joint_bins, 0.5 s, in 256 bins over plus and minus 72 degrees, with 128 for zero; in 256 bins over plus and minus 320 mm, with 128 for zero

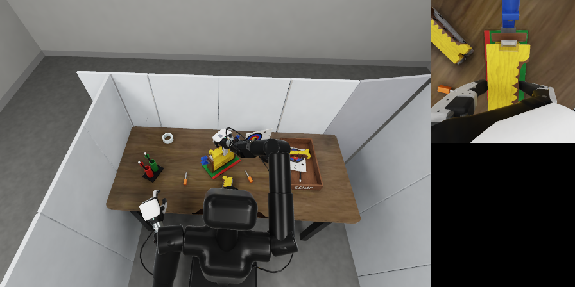R joints -112 -17 129 4 48 18 -14, 518 17 172, -5 5 -100, 80 60 -1, 44, tips -6 109 185, -5 172 180, -14 122 115, -33 124 111, -52 127 109. L joints 47 9 -3 -39 55 17 22, 263 321 131, 85 -16 -50, 51 44 74, 40, tips 10 112 182, 8 171 178, 17 124 115, 36 124 110, 55 128 108. Camera -186 30 1253, 57 1 -82, 1 -100 -1

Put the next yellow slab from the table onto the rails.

127 132 135 129 133 124 122 0 128 128 128 128 128 128 128 128 128 128 128 128 128 128 128 128 128 128 128 128 128 128 112 128 128 128 128 128 128 128 128 128 128 128 128 128 128 128
